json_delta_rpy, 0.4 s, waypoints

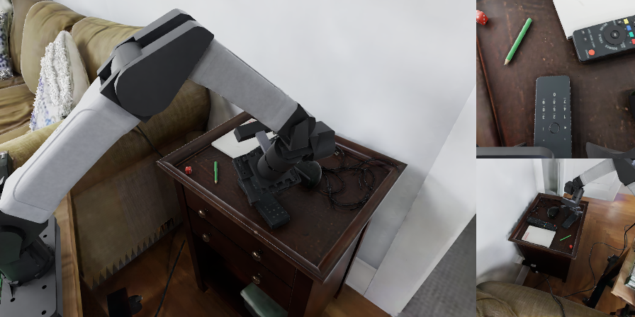R 446 27 22, -1 53 -85, 100 2 0, 74. Camera 187 -368 526, 33 70 -64, 89 -45 -2

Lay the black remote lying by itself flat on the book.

{"arm": {"position": {"x": -3.7, "y": 6.1, "z": -5.0}, "rotation": {"roll": 0.5, "pitch": 1.1, "yaw": -0.5}}}
